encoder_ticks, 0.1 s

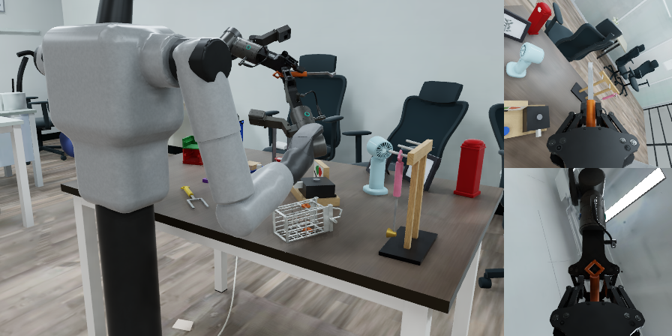R joints 7 13 0 -98 -81 -41 -35, 470 -133 357, 46 59 66, -62 -31 72, 32. L joints -76 16 58 -73 -123 51 10, 498 -168 366, 10 -94 -33, -62 -32 72, 14. Camera -606 -781 417, 79 56 -26, 58 -81 0
2129,2198,2043,934,1125,1582,1648,32,1182,2225,2711,1221,644,2631,2165,14

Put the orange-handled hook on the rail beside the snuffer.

2135,2203,2037,936,1133,1583,1652,0,1182,2225,2711,1221,644,2631,2165,0
